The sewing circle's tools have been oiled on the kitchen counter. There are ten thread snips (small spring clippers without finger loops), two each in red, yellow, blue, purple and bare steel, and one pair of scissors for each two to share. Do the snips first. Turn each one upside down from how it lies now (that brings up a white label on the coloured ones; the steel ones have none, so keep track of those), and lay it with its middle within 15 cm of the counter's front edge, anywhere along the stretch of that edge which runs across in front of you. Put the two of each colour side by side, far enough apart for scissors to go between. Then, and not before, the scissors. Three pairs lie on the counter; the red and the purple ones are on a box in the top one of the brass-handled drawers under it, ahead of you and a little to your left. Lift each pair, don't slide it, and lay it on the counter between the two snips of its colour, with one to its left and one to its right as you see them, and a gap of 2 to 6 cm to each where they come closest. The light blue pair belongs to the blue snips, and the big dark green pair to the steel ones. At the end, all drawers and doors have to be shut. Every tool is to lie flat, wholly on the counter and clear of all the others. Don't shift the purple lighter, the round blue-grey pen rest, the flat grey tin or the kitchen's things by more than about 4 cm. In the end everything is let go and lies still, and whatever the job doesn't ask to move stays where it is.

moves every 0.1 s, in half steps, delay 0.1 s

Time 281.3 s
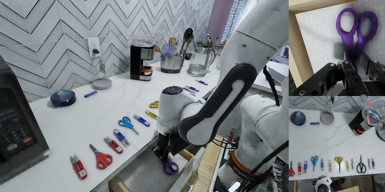C533 R529647350504600493418500443024e600492338

R506506497
R506506497
R506508497
R506508497
R506506497
R506508497
R506508497
R506506497
R506506497
R506506497
R506508497
R506508497
R506508497
R506508497
R506506497
R506508497
R506508497
R506480497
R506452497498500495490
R512426490485500485490
R518404487473500479485
R535394469461500475495
R551394450455500474500
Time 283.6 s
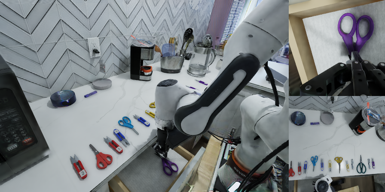C533 R530638348514598483418502443000e607492339

R559390436460498477500
R560384430466498479500
R537368447480498487500
R515354467491498495500
R487360500503500504500
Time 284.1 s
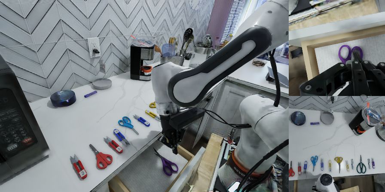C533 R536619339525590465419500441000e619493340

R470374522512502507500
R465416549520502506500e526506480
R465452570523502503500e494498481
R468480581524502502500
R466494589524500502500
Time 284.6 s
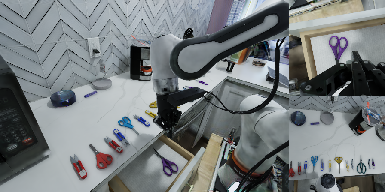C533 R527603347517594471419496441000e624494339

R460502596523500503500
R457504597523498503500
R460504601522498505500
R460502605522498505500
R462500605520498506500
